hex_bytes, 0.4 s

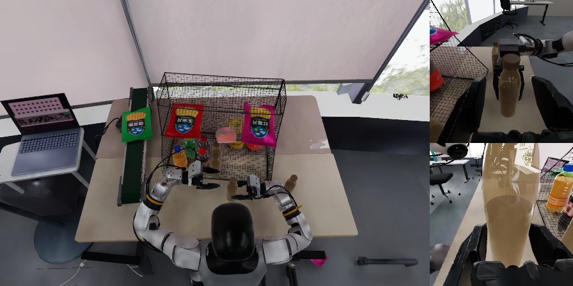R 59 980 413, -98 19 -2, -2 3 100, 43. L 0 870 418, 98 18 5, 5 -1 -100, 50. Camera 1129, -1 83 55, 100 1 0

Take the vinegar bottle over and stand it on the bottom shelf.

83680987389D7FB7DDFFF81D8108147B77F9815648
